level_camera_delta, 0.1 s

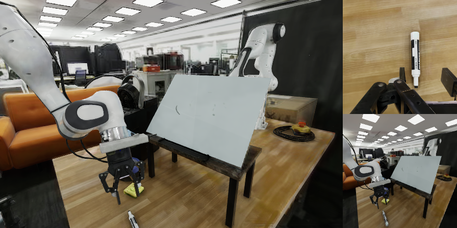R -141 397 424, 26 86 -43, -86 0 -51, 56. Camera 481, -1 29 96, 100 2 0

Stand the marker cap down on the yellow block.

R501510499503499502499
